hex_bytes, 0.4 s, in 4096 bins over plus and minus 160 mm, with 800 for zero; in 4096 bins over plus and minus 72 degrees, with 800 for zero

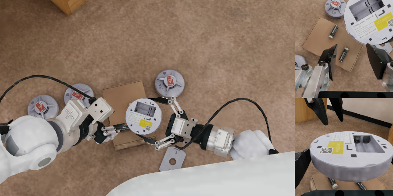R -16 975 255, -92 16 35, 32 -19 93, 97. L -79 953 241, 48 81 33, 62 -5 -78, 46. Camera 1192, 0 95 30, 100 0 0

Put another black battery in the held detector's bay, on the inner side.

7FE7FF75F8057FD8536D269F75091D79E7E48C1AE7
